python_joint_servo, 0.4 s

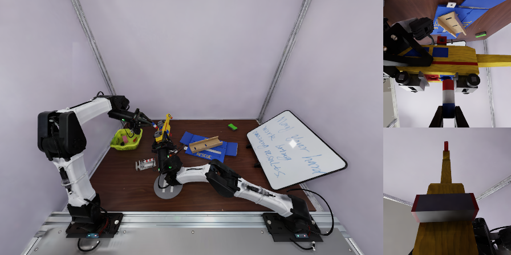R joints 70 172 137 77 52 110, 348 163 184, 89 16 42, 9 85 -52, 44. L joints -3 110 98 -67 67 -95, 380 222 238, 3 -92 -39, 99 -2 12, 13. Camera -171 0 651, 78 1 -63, 0 -100 -1
right.servo_j([1.219, 3.005, 2.394, 1.343, 0.900, 1.915])
right.gripper.move(0.044)
left.servo_j([-0.061, 1.914, 1.707, -1.163, 1.161, -1.664])
left.gripper.move(0.013)

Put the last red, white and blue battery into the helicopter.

right.servo_j([1.219, 3.005, 2.394, 1.345, 0.900, 1.915])
right.gripper.move(0.000)
left.servo_j([-0.074, 1.890, 1.726, -1.159, 1.214, -1.686])
left.gripper.move(0.000)
